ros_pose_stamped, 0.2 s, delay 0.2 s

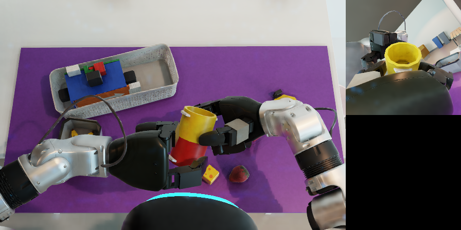R 264 2 153, -41 85 32, 61 52 -60, 54, tips -32 51 137, -33 114 128, -56 41 57. L 220 22 168, 51 -49 -71, -42 -86 29, 78, tips 11 38 133, 9 129 136, 44 42 57. Camera 13 6 855, 37 4 -93, 8 -100 -1
right_pose: {position: {x: 0.2644, y: 0.0017, z: 0.1535}, orientation: {x: -0.459, y: -0.357, z: -0.176, w: 0.794}}
right_gripper: {position: 0.0541}
right_thumb: {thumb_x: -0.0317, thumb_y: 0.0506, thumb_z: 0.1368}
right_index: {index_x: -0.0334, index_y: 0.1141, index_z: 0.1284}
right_middle: {middle_x: -0.0564, middle_y: 0.0405, middle_z: 0.0568}
left_pose: {position: {x: 0.2202, y: 0.0221, z: 0.1683}, orientation: {x: 0.910, y: -0.157, z: 0.316, w: 0.216}}
left_gripper: {position: 0.0784}
left_thumb: {thumb_x: 0.0113, thumb_y: 0.0379, thumb_z: 0.1330}
left_index: {index_x: 0.0093, index_y: 0.1293, index_z: 0.1364}
left_middle: {middle_x: 0.0435, middle_y: 0.0423, middle_z: 0.0572}

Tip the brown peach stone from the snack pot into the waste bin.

right_pose: {position: {x: 0.2651, y: 0.0005, z: 0.1564}, orientation: {x: -0.453, y: -0.350, z: -0.180, w: 0.800}}
right_gripper: {position: 0.0099}
left_pose: {position: {x: 0.2200, y: 0.0221, z: 0.1681}, orientation: {x: 0.911, y: -0.157, z: 0.315, w: 0.217}}
left_gripper: {position: 0.0840}
left_thumb: {thumb_x: 0.0110, thumb_y: 0.0386, thumb_z: 0.1331}
left_index: {index_x: 0.0092, index_y: 0.1285, index_z: 0.1364}
left_middle: {middle_x: 0.0435, middle_y: 0.0423, middle_z: 0.0571}
